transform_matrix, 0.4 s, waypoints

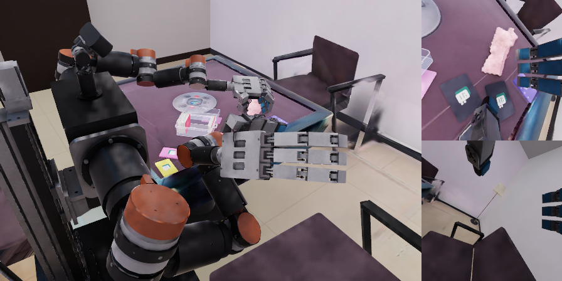R 369 -449 351, 93 1 -36, 0 100 2, 140, tips -102 -34 150, -163 -199 128, -134 -218 126, -105 -236 123. L 672 119 55, 11 27 -96, 99 8 14, 65, tips -102 58 140, -113 137 143, -86 154 141, -54 162 136. Camera -92 -880 768, 40 72 -57, 88 -48 0
right matrix: -0.357 -0.001 0.934 0.369 0.015 1.000 0.007 -0.449 -0.934 0.016 -0.357 0.351; gripper: 0.140; thumb: -0.102 -0.034 0.150; index: -0.163 -0.199 0.128; middle: -0.134 -0.218 0.126; ring: -0.105 -0.236 0.123
left matrix: -0.116 0.987 0.113 0.672 0.959 0.082 0.272 0.119 0.259 0.140 -0.956 0.055; gripper: 0.065; thumb: -0.102 0.058 0.140; index: -0.113 0.137 0.143; middle: -0.086 0.154 0.141; ring: -0.054 0.162 0.136

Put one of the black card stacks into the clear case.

right ring: -0.105 -0.237 0.123
left matrix: -0.108 0.987 0.117 0.671 0.959 0.073 0.272 0.117 0.260 0.142 -0.955 0.017; gripper: 0.066; index: -0.113 0.137 0.142
